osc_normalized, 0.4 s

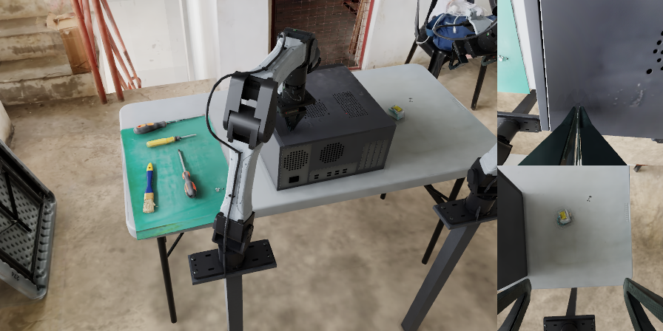R 275 -394 302, 44 -1 -90, -3 -100 -1, 98. L 256 122 195, 0 0 -100, 17 -99 0, 4. Camera -595 449 906, 70 -17 -69, -24 -97 0

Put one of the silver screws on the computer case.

[0.000, 0.000, 0.000, 0.000, 0.000, 0.000, -1.00, -0.002, 0.004, -0.002, 0.000, 0.000, 0.000, 1.00]
